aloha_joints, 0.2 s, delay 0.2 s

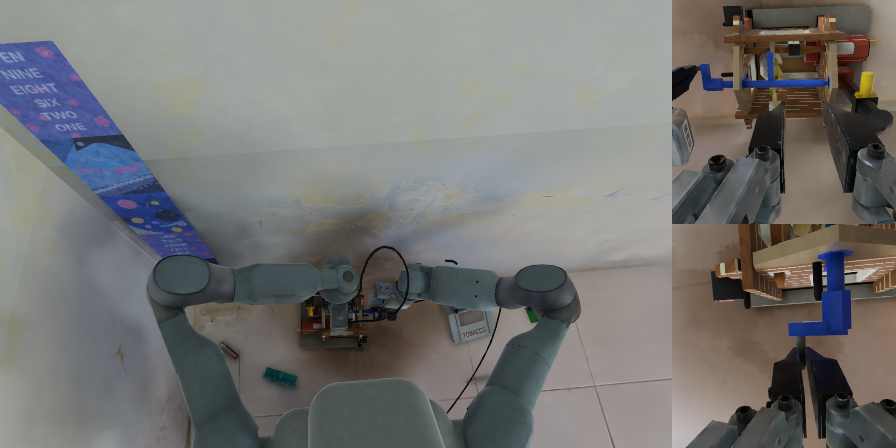R joints 16 50 -95 92 48 -29 -28, 362 -121 153, -10 26 -96, 99 -6 -12, 6. L joints -34 -68 87 -107 7 -8 65, 354 15 319, 1 0 -100, 6 100 0, 22. Camera 64 36 1572, 41 -3 -91, -8 -100 -1
[-0.589, -1.179, 1.525, -1.871, 0.116, -0.134, 1.134, 0.22, 0.273, 0.876, -1.652, 1.601, 0.845, -0.507, -0.484, 0.06]

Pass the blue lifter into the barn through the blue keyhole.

[-0.589, -1.179, 1.525, -1.871, 0.116, -0.134, 1.134, 0.21, 0.288, 0.914, -1.671, 1.597, 0.879, -0.514, -0.464, 0.02]
